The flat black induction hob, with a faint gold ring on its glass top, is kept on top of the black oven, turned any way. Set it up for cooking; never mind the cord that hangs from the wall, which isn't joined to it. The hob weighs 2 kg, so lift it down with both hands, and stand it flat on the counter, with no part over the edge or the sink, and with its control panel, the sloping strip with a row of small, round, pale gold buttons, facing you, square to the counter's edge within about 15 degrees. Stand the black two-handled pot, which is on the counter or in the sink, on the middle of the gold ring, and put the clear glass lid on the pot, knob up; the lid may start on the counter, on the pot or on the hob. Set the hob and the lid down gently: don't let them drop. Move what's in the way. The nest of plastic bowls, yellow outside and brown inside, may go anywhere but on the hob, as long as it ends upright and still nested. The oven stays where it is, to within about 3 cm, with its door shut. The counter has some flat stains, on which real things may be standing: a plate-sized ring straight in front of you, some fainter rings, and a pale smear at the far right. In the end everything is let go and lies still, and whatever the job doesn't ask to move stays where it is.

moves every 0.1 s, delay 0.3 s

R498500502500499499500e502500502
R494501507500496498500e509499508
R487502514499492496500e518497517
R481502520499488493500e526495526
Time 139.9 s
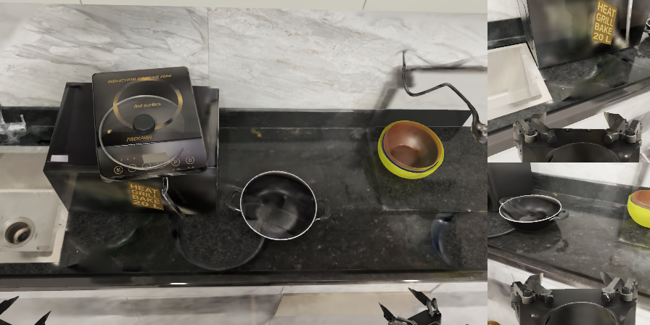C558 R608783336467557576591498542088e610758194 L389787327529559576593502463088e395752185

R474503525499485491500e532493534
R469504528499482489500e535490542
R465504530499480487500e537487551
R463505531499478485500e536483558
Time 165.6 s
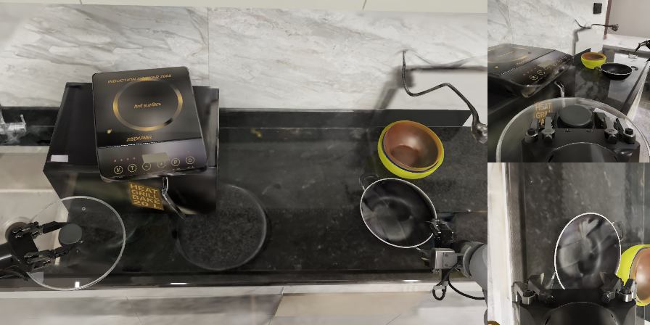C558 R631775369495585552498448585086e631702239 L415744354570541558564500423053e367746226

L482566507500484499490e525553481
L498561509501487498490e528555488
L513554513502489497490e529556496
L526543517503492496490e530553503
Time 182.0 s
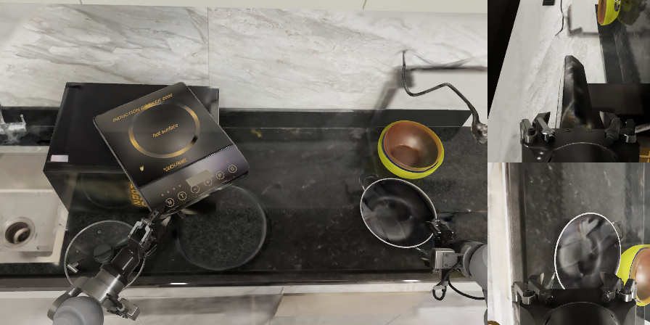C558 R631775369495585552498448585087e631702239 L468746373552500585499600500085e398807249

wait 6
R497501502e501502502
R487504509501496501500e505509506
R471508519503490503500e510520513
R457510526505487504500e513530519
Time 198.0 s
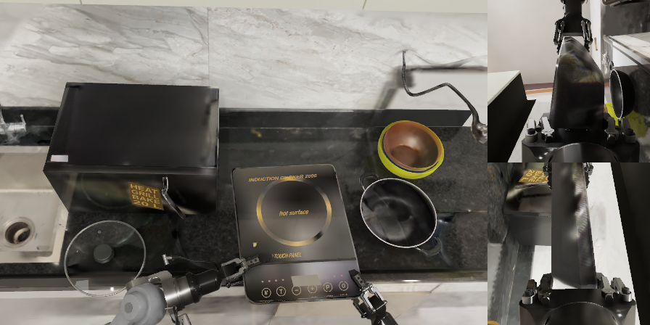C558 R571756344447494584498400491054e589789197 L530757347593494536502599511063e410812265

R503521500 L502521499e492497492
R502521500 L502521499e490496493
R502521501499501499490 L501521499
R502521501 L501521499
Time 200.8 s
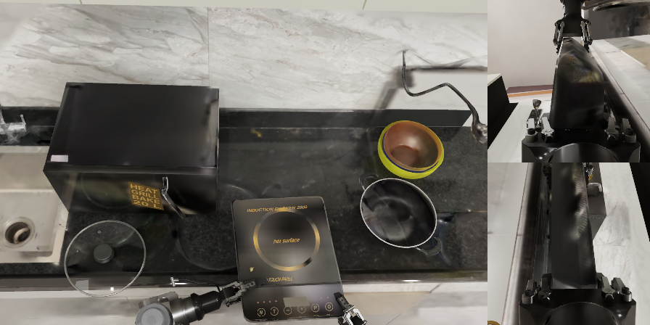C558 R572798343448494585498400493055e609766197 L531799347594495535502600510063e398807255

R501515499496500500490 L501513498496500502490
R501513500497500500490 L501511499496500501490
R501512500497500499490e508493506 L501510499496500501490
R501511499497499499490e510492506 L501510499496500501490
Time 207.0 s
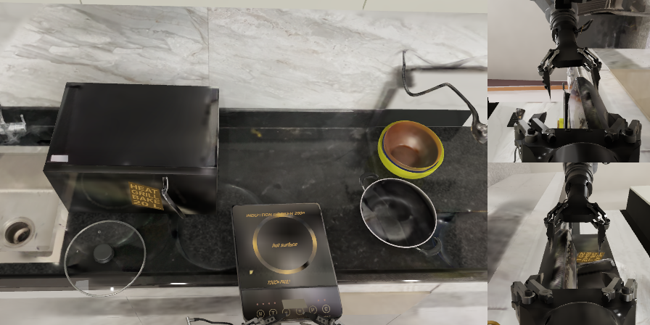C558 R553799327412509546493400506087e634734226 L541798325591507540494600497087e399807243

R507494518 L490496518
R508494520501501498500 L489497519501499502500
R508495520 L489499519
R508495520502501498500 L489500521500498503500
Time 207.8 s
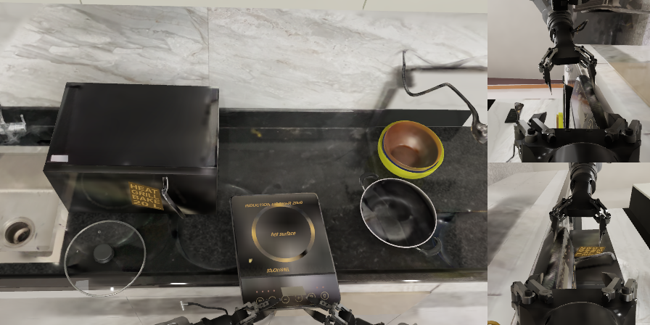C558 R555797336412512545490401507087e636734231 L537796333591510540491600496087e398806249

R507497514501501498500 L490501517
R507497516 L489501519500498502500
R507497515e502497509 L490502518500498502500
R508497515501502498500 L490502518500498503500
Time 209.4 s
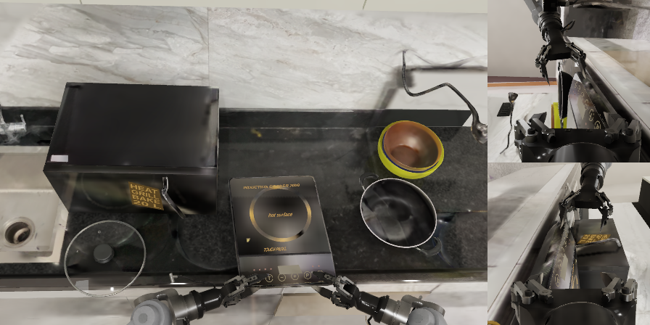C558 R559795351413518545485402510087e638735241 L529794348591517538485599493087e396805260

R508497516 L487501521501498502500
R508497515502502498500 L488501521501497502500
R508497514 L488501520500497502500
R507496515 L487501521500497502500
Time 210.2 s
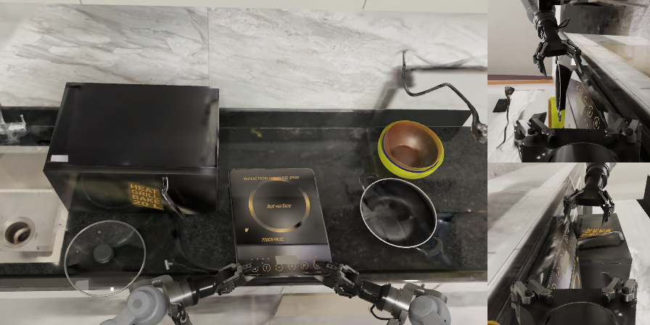C558 R562794357413520545483402510087e639735247 L525793355590519538483598493087e395803264

R508496514 L488500520
R508496514 L487499521
R507496513 L487499520
R507496513 L487499520
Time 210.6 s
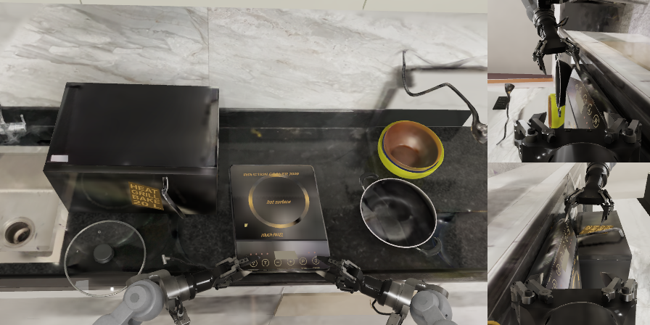C558 R563794361413520545483402511087e639735249 L523793359590519538483598492087e395803266

R507496514 L487499521
R507496513 L488499520
R507496505 L490500511
R505497497 L492500502
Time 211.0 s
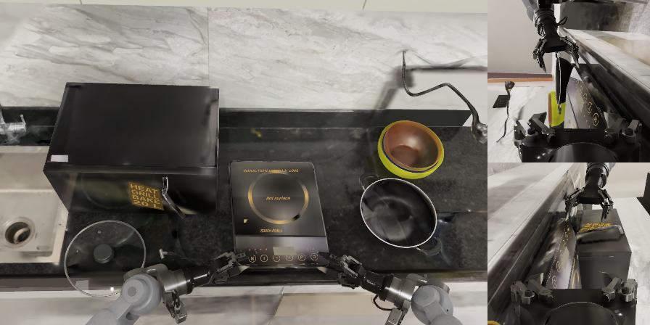C558 R564794363413520545483402510087e639735251 L521793362590519538483598492087e394802267

R504498494 L492500498
R501498494 L495499497
R502497495 L498496495
R502496495 L497495495
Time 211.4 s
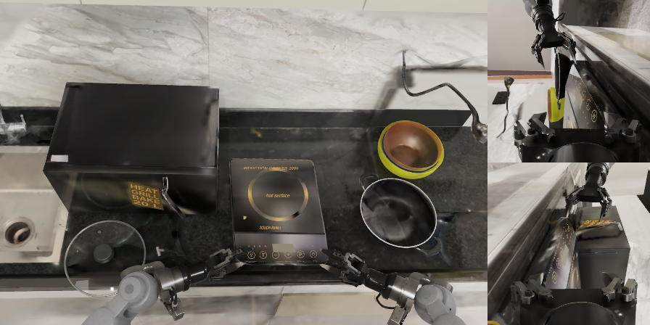C558 R566793363414520547483402510087e639735250 L519793363589520541482598492087e394801267

R502496495 L497495494
R502497494 L497496495
R502498494 L498496495
R501498495 L498496496
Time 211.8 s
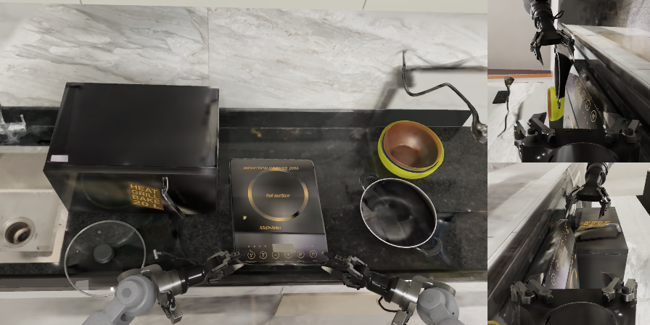C558 R567792361414520547483402509087e639734247 L518792361589520541482598493087e392801265

R501499496 L498496496
R502498496 L497497496
R502498496 L498497496
R502499496 L498497496
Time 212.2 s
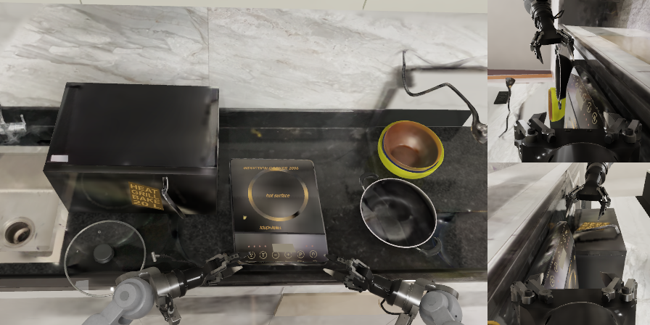C558 R568791359414520547483402509087e638732246 L517791359589519541482598493087e391800264

R501499495 L498497496
R501498495 L498497497
R501498496 L498496497
R501498496 L498496496
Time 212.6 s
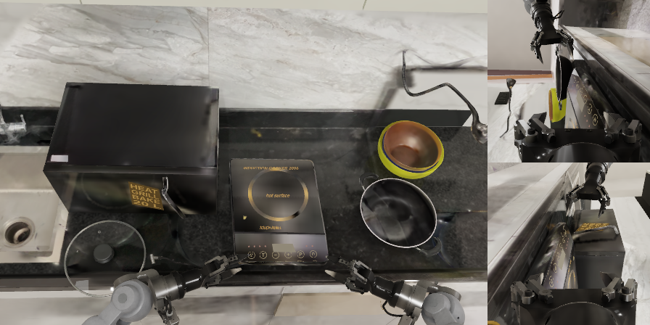C558 R569790358414520547483402509087e638730245 L516791358589520541482598493087e390799262

R502498496 L498497496
R501499497 L498498497
L499498499
L499498500
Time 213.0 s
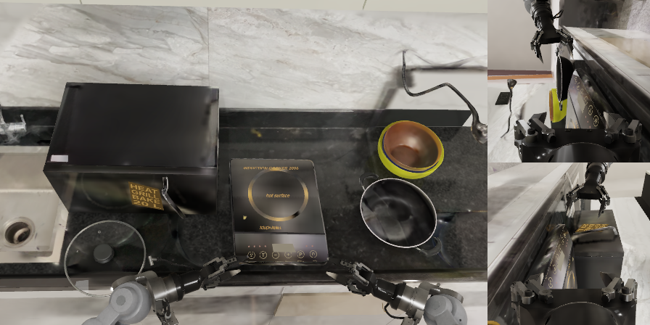C558 R570789356414520547483402509087e638729244 L516790356589520541482598493087e389798261

hold
hold
hold
hold
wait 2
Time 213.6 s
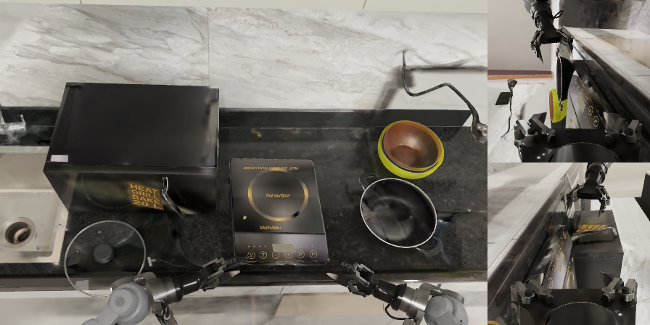C558 R569789356414520547483402509087e638729243 L515789356589519541482598493087e388798261

R506500502497503499500
R512501504494507497500
R510500503495506497500
R509499502495505498495
R512500504494507498495
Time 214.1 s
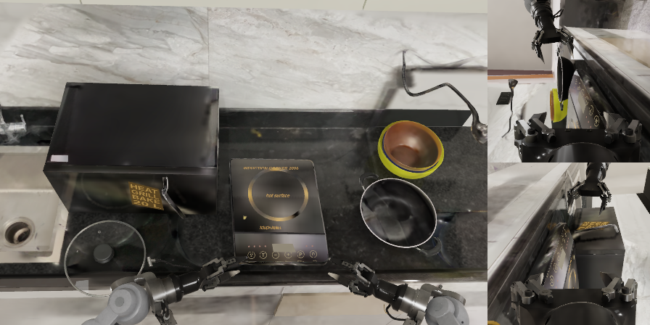C558 R573790357418524551481403515087e637728241 L515789356589519541482598493087e388798261

R514500504493508497500
R509499503495505497500
R509499503496505497500
R512500504495508497500e497507485
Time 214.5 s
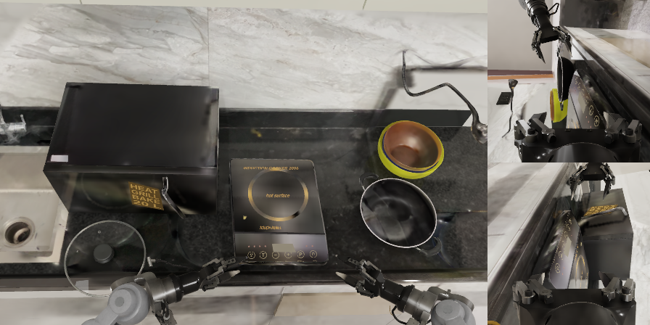C558 R578790358424532556479406525083e636726235 L515789356589519541482598493087e388798261

R514500504494509497500e496510482
R509497504496506499500
R509498504496505498493
R513500505494507497493
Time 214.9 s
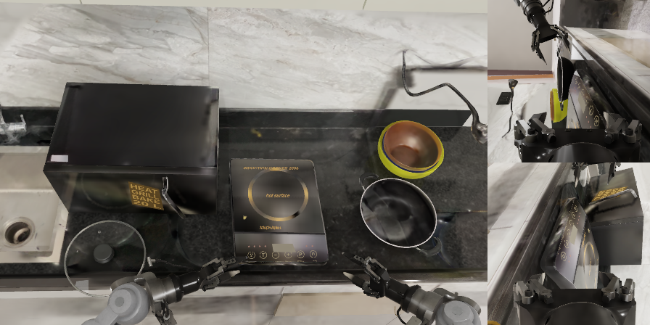C558 R583790360431540561478409535083e635726231 L515789356589519541482598493087e388798261

R514500505494508497495e497512488
R509500503496506497500e497518489
R509497504496506498500
R511498505494508498500
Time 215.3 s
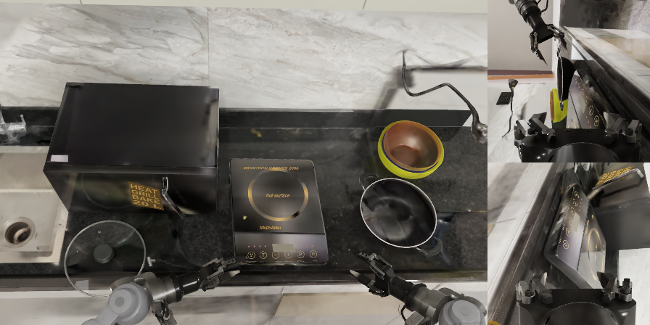C558 R587791361439548563478413544077e634728228 L515789356589519541482598493087e388798261

R514498505494508497500
R509500502495505497500e499513496
R510500503495506497493e499516497
R511497506495508498493
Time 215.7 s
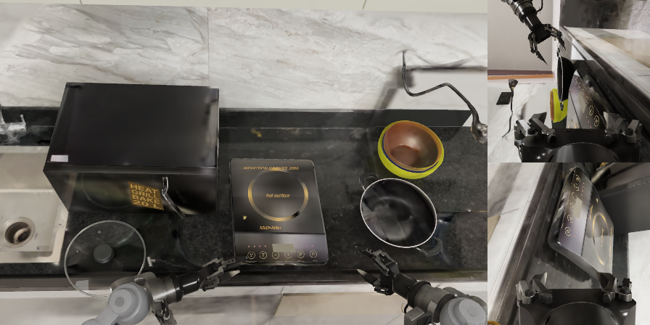C558 R592790363447555565480417553077e634731225 L515789356589519541482598493087e388798261

R513498505495508498495
R509498504496506498500
R508499503495506498500
R510500504494507497500
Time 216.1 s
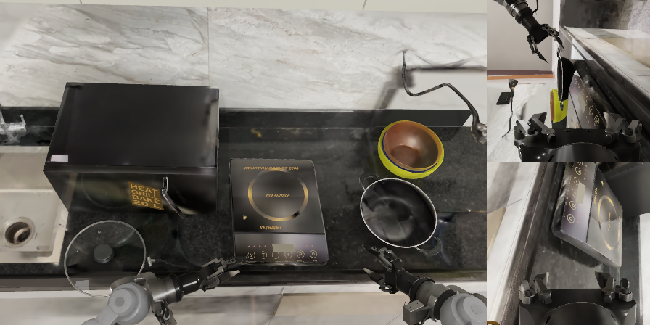C558 R598791364458562566483423562071e634734225 L515789356589519541482598493087e388798261

R512500505494507497500e503506508
R508500503495505498500e502506507
R509499504495506498493
R512499505494507497493
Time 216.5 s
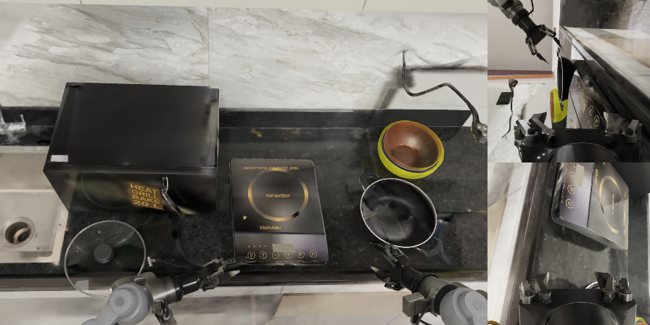C558 R603791365467570564486430570071e634734227 L515789356589519541482598493087e388798261

R512498506494508497495
R509499504496506498500
R509499504496505498500
R513500504494507497500
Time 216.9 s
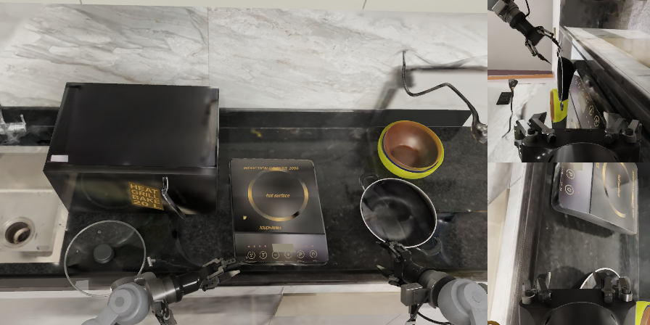C558 R607791366476576561490436576065e635735230 L515789356589519541482598493087e388798261

R513500505494508497500
R509500504495506498500
R509500503495505498493
R510500503495506498493
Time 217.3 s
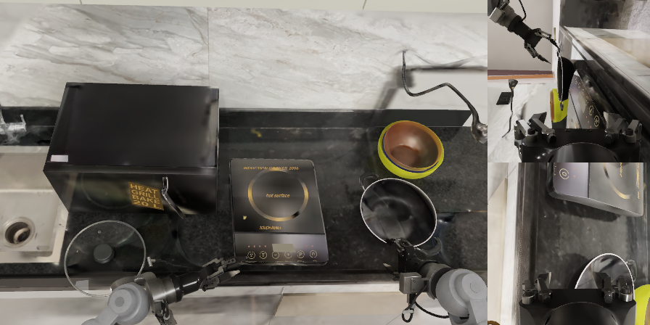C558 R612791368484581557495442581065e636735235 L515789356589519541482598493087e388798261

R510500504496506498495
R509501503496505498500
R508501503496504498500
R505500502497503499500
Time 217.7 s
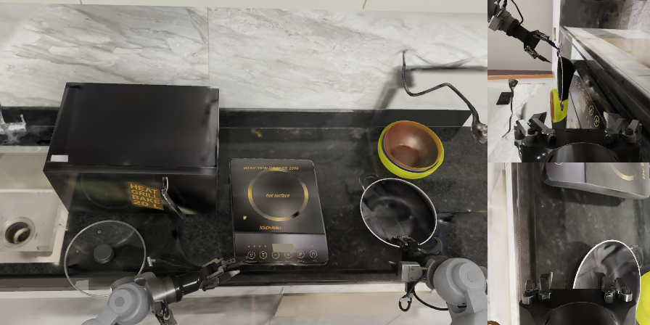C558 R616791369491585553500447585059e637735239 L515789356589519541482598493087e388798261

R504500502498503499500
R505500502497503499500
R505500502497503499500
R506500502498503499500
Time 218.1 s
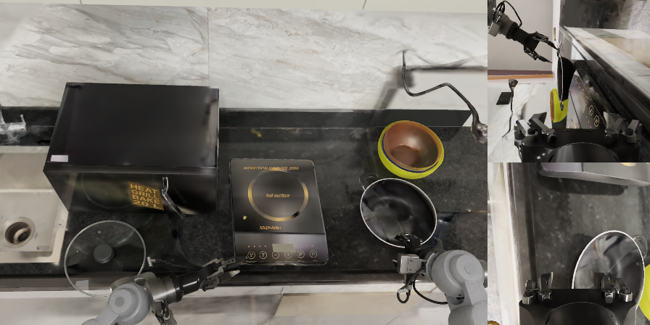C558 R619791369496587549504451587059e638735243 L515789356589519541482598493087e388798261

R505501501498503499500
R504501502497503499500
R503500502497502499500
R504500502498502499500
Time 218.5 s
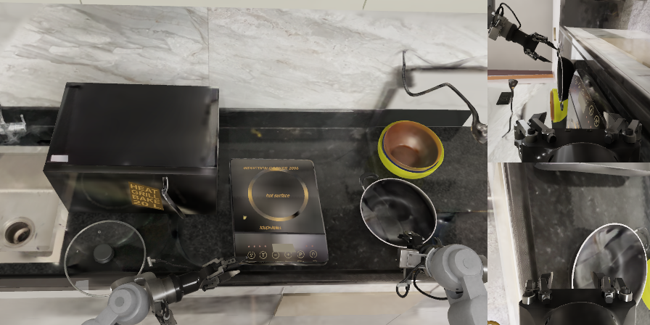C558 R621792370500589546507454589059e639735247 L515789356589519541482598493087e388798261

R504500501498503499500
R503500501498503499495
R503500502498502499495
R504500502498502499500
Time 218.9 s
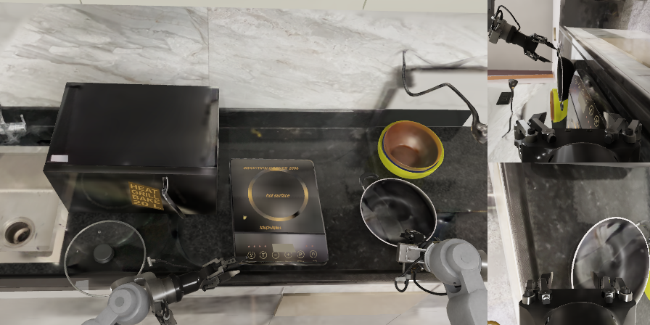C558 R623791370503590543509457590058e639735249 L515789356589519541482598493087e388798261

R504500502498503499500
R504500502498503499500
R502500501
hold
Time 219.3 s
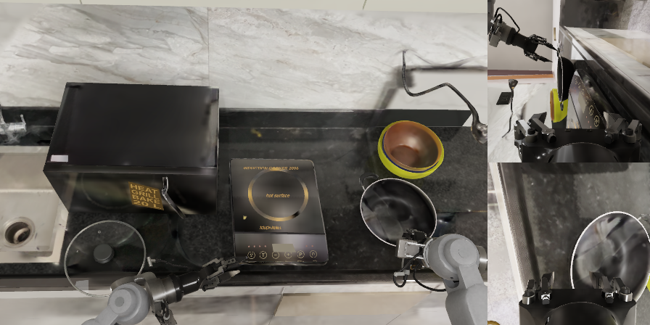C558 R624791371506591541511459590055e639735251 L515789356589519541482598493087e388798261

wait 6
R500506503
R501511505
R501516504
R500515504
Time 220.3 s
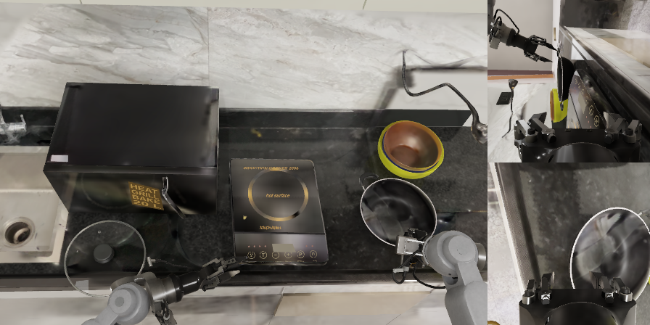C558 R625792372507591540512459590055e639735253 L515789356589519541482598493087e388798261

R500513504
R500513504
R500515504
R500516504
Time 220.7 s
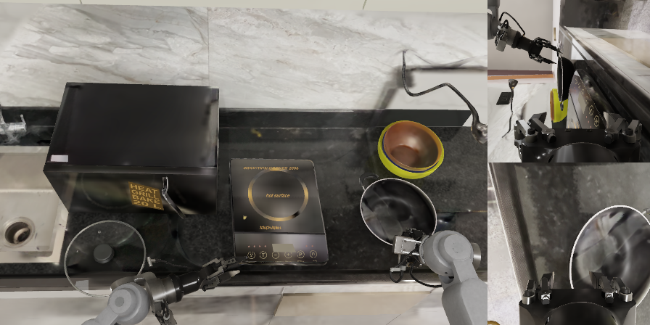C558 R625797374507591540512459590055e639735255 L515789356589519541482598493087e388798261

R501516505
R500514504
R500514504
R500514504
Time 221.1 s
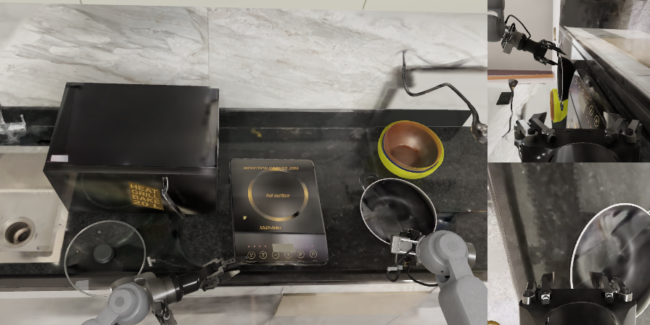C558 R626802376507591540512459590055e639734256 L515789356589519541482598493087e388798261

R500514503
R500508501499500501460
R499503500499500501460
R500501500500500500460
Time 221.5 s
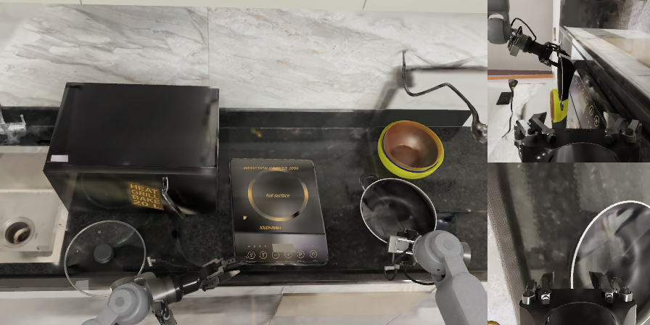C558 R626807378507591540513459591049e639735258 L515789356589519541482598493087e388798261

R499501500500500500475
R499501500500500500488
R500500500500500500496
hold
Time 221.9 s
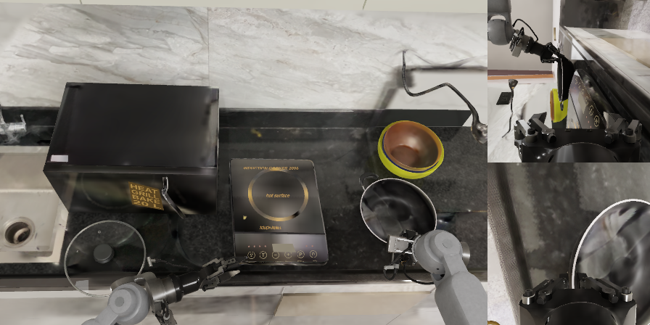C558 R626808378507592539513460591005e639735259 L515789356589519541482598493087e388798261

hold
R500494500
R500488500
R500483502
R501479505
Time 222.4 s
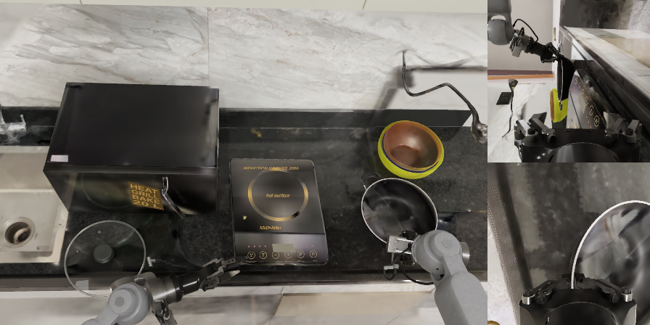C558 R626808377506592539513461591005e639735259 L515789356589519541482598493087e388798261

R501478506
R501478505
R501478505
R501478505
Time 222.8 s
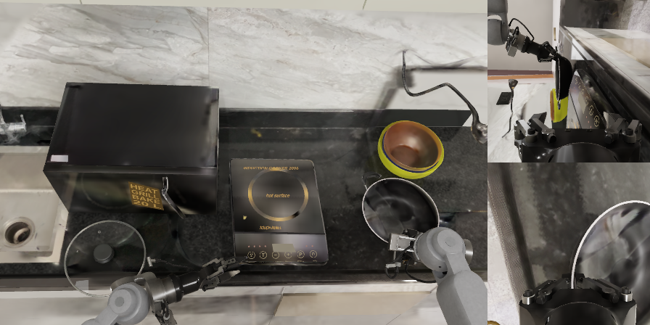C558 R626803377506592538513462592005e639735259 L515789356589519541482598493087e388798261

R501482505
R501488506
R501492505
R501493504
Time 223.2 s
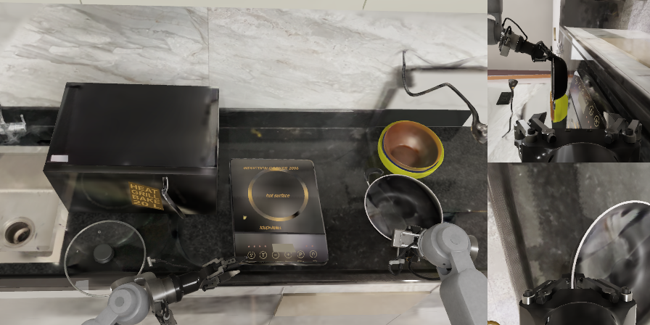C558 R626798377506592538513462591005e639735259 L515789356589519541482598493087e388798261

R501493504
R501493504
R501493504
R500495503
R500498502
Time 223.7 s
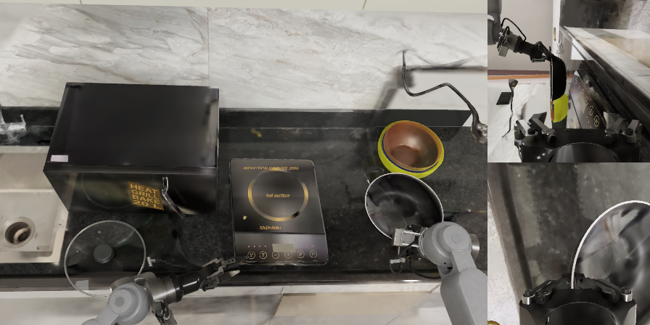C558 R626797377506592538513461591005e639735259 L515789356589519541482598493087e388798261

hold
hold
hold
hold
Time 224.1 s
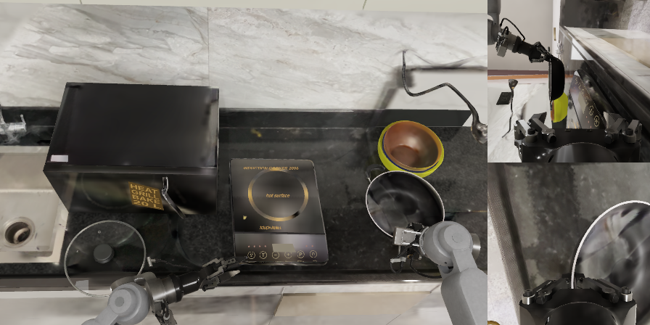C558 R625795378507592539513461591005e639734262 L515789356589519541482598493087e388798261

R487485505500498500496e500500508
R462457511500494500496e498498524
R454448513501492501496e497497528
R474469508501495501496e498498516
R497495499
R502503497
R501503498
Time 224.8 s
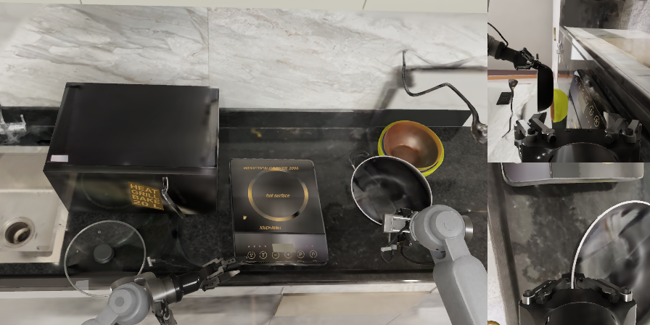C558 R613780382503592540506460591005e638734267 L515789356589519541482598493087e388798261

R501503499
R501503499
R500502499
hold
R490502503500498500496e499499505
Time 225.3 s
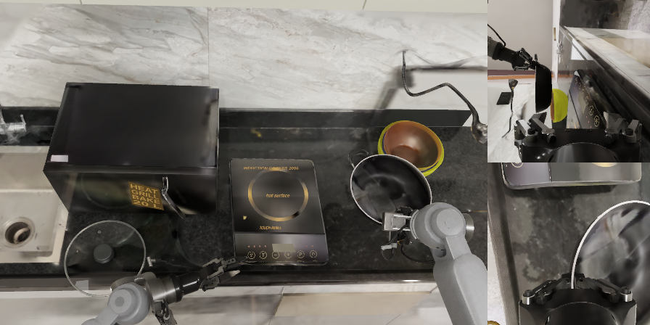C558 R613781381503592539506461592005e638734269 L515789356589519541482598493087e388798261

R463502513501494502496e497496518
R428500524501488504496e493489535
R402498527501483504496e488480548
R396497521500481502496e482470551
R404496512500483500496e477461547
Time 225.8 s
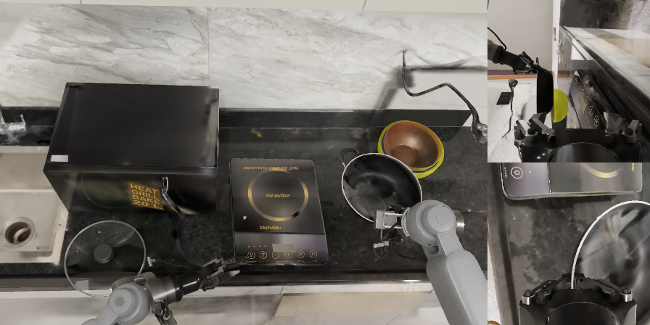C558 R593782387495592539498461592005e635729278 L515789356589519541482598493087e388798261

R420496504500486497496e474455540
R442497499500490494496e473455530
R463498498500494494496e477461520
R482498499500497496496e485475510
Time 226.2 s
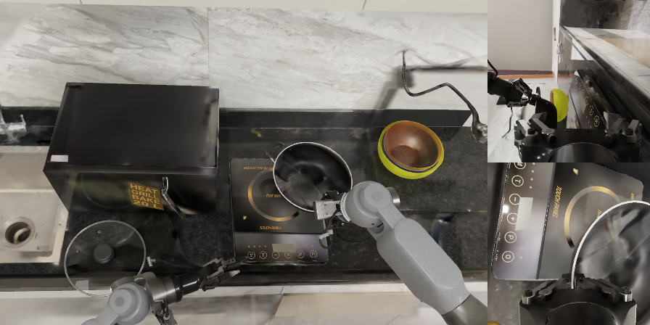C558 R556782391487592536477462589005e627716294 L515789356589519541482598493087e388798261

R495498501e494490503
R500498501
R501498502
R501498502
